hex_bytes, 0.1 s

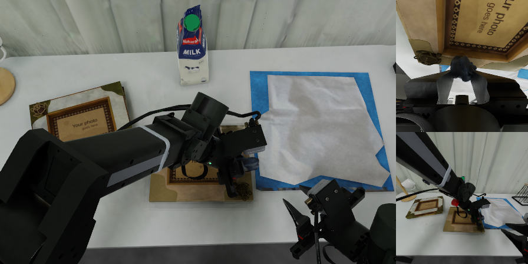R 176 603 154, -53 48 70, -80 0 -61, 42. L 84 652 240, 62 78 5, -18 8 98, 26. Camera 702, -2 90 44, 100 2 0

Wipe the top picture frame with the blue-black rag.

8008008008008008007FB8237607E97FF806808FFF
